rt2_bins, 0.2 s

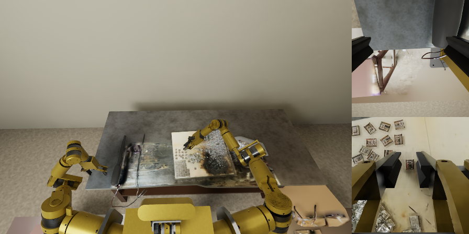R 585 -123 59, 7 48 -87, 99 -13 1, 22. L 345 482 129, 0 0 -100, -4 -100 0, 91. Camera -122 -19 1255, 65 -2 -76, -3 -100 1

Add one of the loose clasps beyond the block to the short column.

0 128 128 127 128 128 128 191 128 128 128 128 128 128 0
